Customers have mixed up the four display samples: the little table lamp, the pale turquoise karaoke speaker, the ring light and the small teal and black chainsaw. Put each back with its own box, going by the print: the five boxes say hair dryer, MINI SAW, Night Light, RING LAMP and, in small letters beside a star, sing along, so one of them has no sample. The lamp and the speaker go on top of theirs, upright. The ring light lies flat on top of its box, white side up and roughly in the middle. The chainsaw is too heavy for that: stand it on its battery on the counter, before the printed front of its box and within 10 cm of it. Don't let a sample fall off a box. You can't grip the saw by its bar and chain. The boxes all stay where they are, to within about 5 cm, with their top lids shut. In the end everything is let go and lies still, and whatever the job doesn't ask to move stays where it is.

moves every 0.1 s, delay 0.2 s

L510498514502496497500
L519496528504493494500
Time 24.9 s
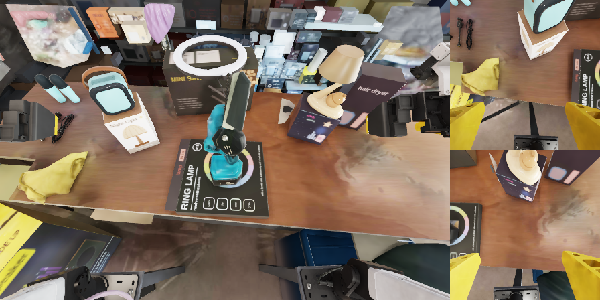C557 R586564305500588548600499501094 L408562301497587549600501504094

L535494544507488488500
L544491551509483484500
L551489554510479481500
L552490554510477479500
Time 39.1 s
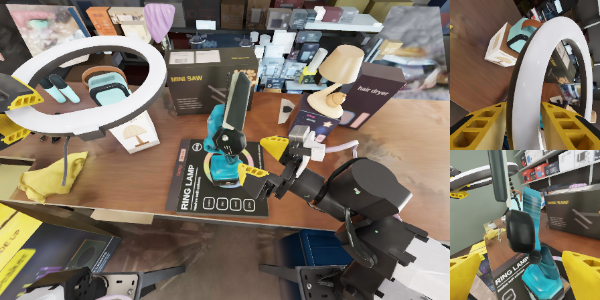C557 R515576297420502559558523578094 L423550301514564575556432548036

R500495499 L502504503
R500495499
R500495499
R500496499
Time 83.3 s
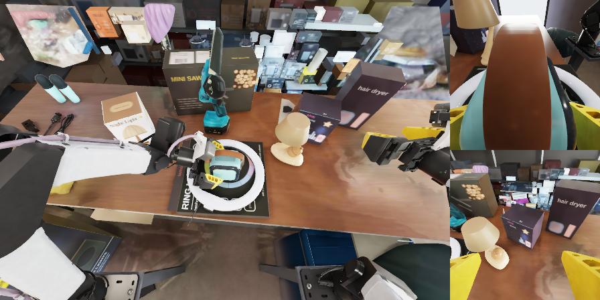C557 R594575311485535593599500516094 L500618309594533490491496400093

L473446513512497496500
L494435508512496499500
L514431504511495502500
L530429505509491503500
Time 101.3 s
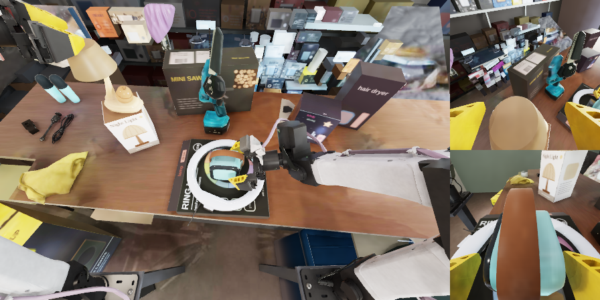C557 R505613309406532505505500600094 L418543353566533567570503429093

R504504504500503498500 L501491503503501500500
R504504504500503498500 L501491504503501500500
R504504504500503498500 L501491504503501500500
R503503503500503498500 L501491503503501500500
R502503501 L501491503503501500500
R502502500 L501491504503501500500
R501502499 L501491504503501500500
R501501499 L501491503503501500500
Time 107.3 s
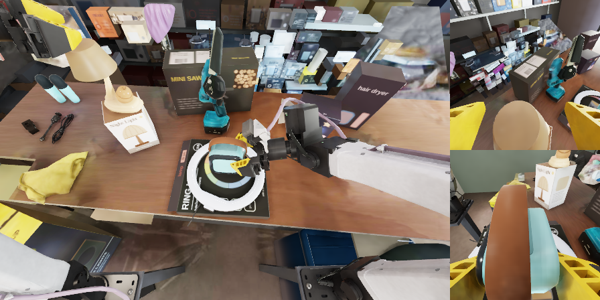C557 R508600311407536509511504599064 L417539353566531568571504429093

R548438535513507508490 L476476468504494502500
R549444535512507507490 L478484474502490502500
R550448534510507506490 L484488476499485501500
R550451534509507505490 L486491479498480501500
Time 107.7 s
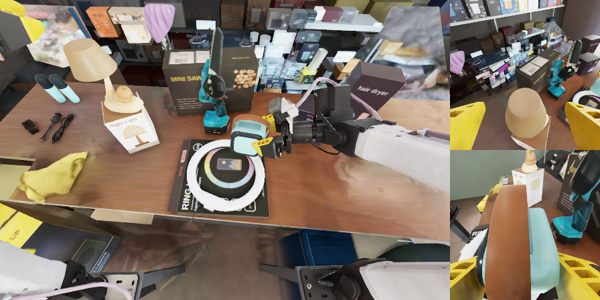C557 R526590324409535524527504596064 L407533345562529573575505434093

R552454534509508505490 L491496484497484500500
R553456532509508505490 L494501489495489499500
R555456530509508504490 L494505494495493498500
R555456529509507504490 L495507497496495499500
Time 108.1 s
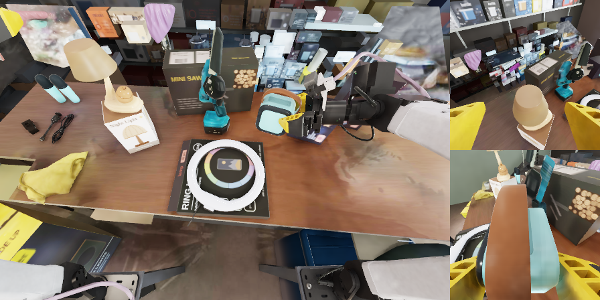C557 R543582335413534537540504591064 L404529341552529581582508444093

R556458528510507503490 L496507496497496499500
R556459528510507503490 L497506496497497499500
R556464527510507503490 L497505495497498499500
R555467526509507503490 L498503495
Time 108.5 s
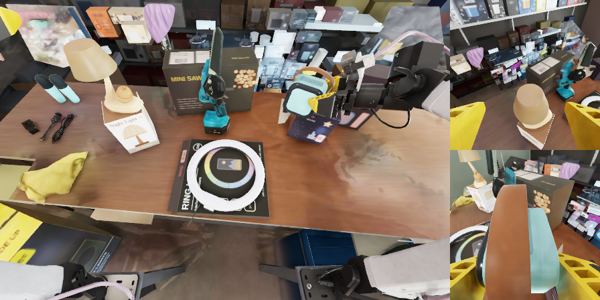C557 R564575346420534550554504584064 L404529341550530581584507446093

R546485522507505503490 L498503495
R538501518506504503490 L498502495
R521514511505501504490 L498502495
R509518504505499504490 L498502496
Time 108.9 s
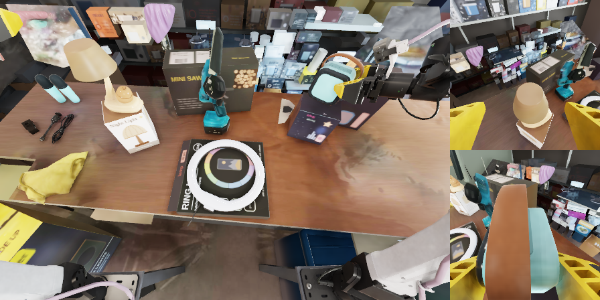C557 R585575356428533561566503575064 L404530341550530581584506446093

R499517497503497505490 L498502496
R496516494501496505490 L498502496
R500523497496499503490 L498502496
R504531499493502501490 L499502495
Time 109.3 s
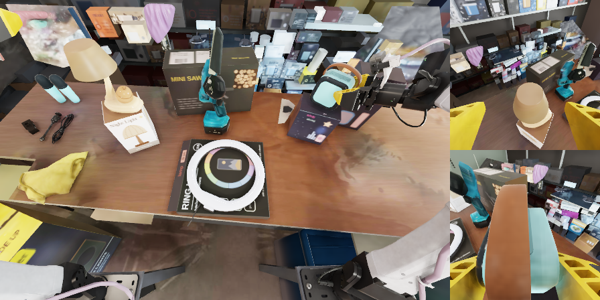C557 R589584359430532563567501574064 L403530341550530581584506446093

R503519499496501501490 L499501496
R501513498497500502490 L500501497
R501513498497500502490 L500501497
R501513498497500502490 L500501497
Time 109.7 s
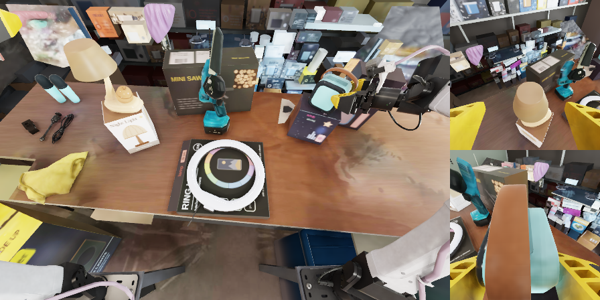C557 R589585359429533563567503574064 L403530341549531581584505447093

R501513498497500502490 L500501497
R501513498497500502490 L500501497
R501513498497500502490 L500501497
R501513498497500501490 L500501497
R501512498497501501490 L500501497
R501512499497501501490 L500501497
R501512499496501501490 L500500497
R500512499496501500490 L500500498
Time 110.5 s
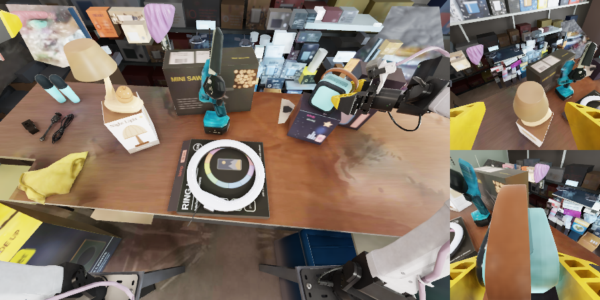C557 R589585358428531563567502575064 L403530340549531582585505447093

R501512499496501500490
R500512499496501500490
R500512499496501500490
R500512499496501500490
R500512499496501500490
R501512499496501500490
R500512499496501500490
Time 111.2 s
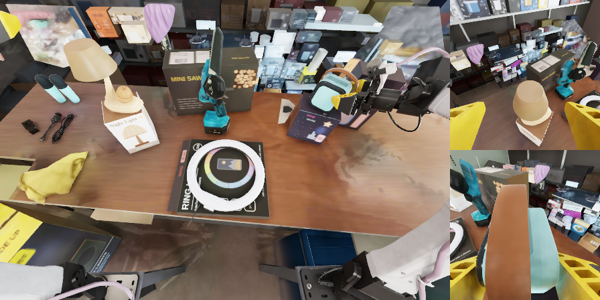C557 R589585358428531563566502575064 L403530340549531582585505448093

R501511500496502500490
R501505500498501500531
R500500500500500500531
R500499500500500500524
R500489500
R509476493506500499500
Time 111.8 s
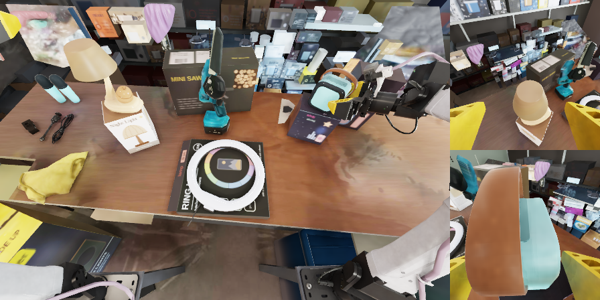C557 R589589358428532562567506574093 L403530340549531582585505448093

R519466486508500499500
R528460479510501498500
R530453477514500497500
R527452478515499495500
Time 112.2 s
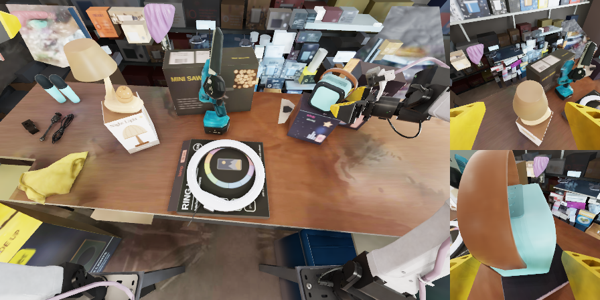C557 R594591353429534562569514571093 L403530340549531582585505448093

R524454479514497494500
R519455484515495493500
R517457492518493491500
R511467500517494491500
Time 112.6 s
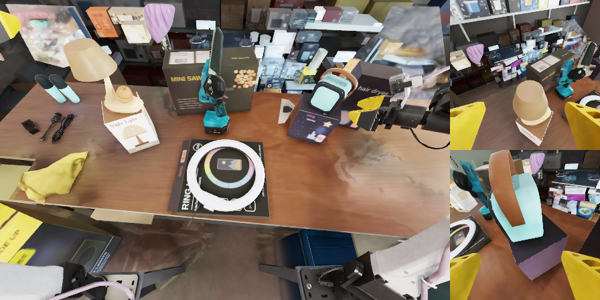C557 R602587344429535561569519569093 L403530340549531582585505448093

R507475504517496492500
R503475504514497494500
R502475504512498496500
R502475504511499497500
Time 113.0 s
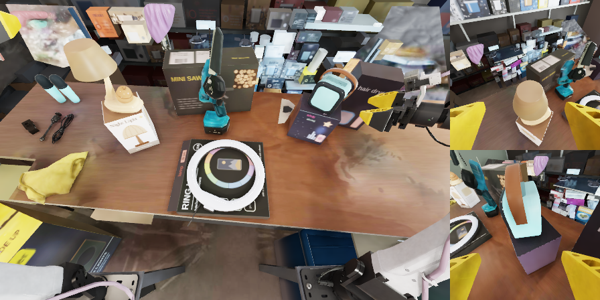C557 R604585343428535560567512573093 L403530340549531582585505448093

R502475503510499498500
R502475503509499498500
R501476503509499498500
R502476503509499498500
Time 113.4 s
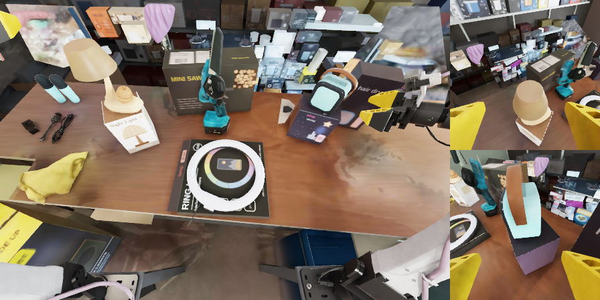C557 R604585343428534561567510574093 L403530340549531582585505448093

R502476503509499498500
R502476503509499498500
R502475504509499498500
R502475504509499498500
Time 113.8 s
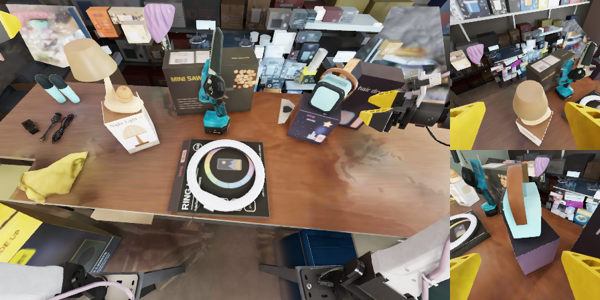C557 R604585343428534560567510574093 L403530340549531582585505448093

R502475504509500498500
R502475503509500498500
R501476502508499498500
R501476502508499499500
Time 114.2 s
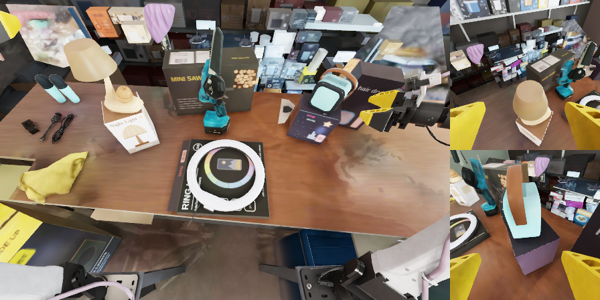C557 R605585344428534560567509574093 L403530340549531582585505448093

R501475503509499498500
R502475504509500498500
R502475503509500498500
R502475503509500498500
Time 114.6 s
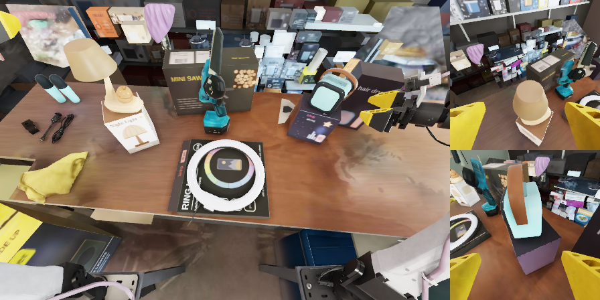C557 R604585343428534560567510574093 L403530340549531582585505448093

R501476502508499498500
R501476502508499498500
R502475503509500498500
R502475504509500498500
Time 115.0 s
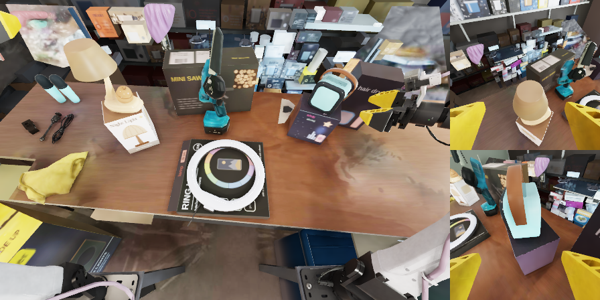C557 R604585343428534560566510574093 L403530340549531582585505448093

R502476503509500498500
R501476502508500499500
R501476502508500499500
R501476502508500499500
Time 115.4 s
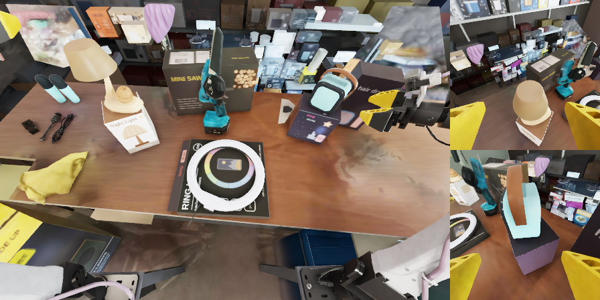C557 R605585344428534561567509574093 L403530340549531582585505448093

R501476501507500499500
R500476501507500499500
R500476501507500499500
R500476501507500499500
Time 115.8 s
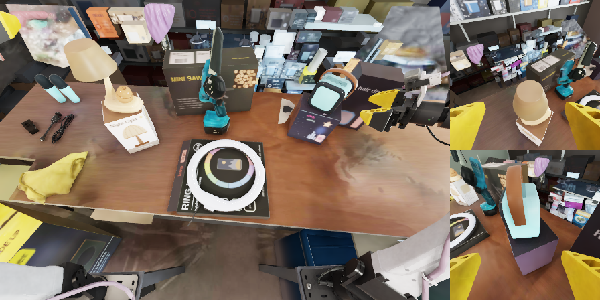C557 R605585344428534561567508574093 L403530340549531582585505448093

R500476501507500499500
R500476501507500499500
R500477501507499499500
R501478501507499498500
R500482500505500498500
R500488499504500499500
R499490498503500499500
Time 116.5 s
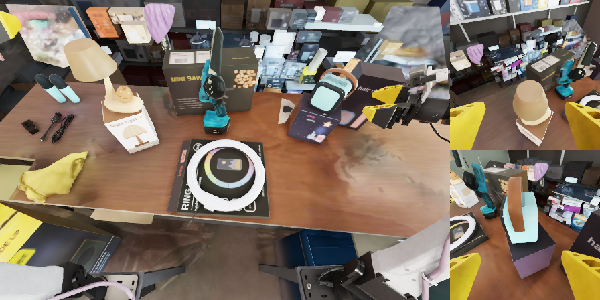C557 R605581344428532562566506574093 L403530340549531582585505448093

done
